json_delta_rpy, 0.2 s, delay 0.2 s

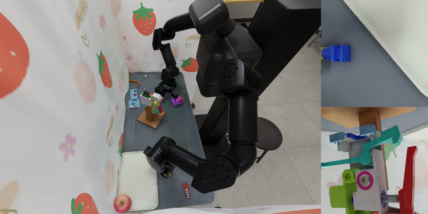R 332 -72 102, 78 63 -6, 12 -5 99, 14. L 262 409 50, -13 12 -98, -67 -74 0, 39. Camera 323 575 956, -5 -56 -83, -100 10 0

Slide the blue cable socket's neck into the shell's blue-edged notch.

{"right": {"grip": 0.13}, "left": {"position": {"x": -0.7, "y": 1.1, "z": -10.8}, "rotation": {"roll": 0.0, "pitch": -0.1, "yaw": 0.5}}}
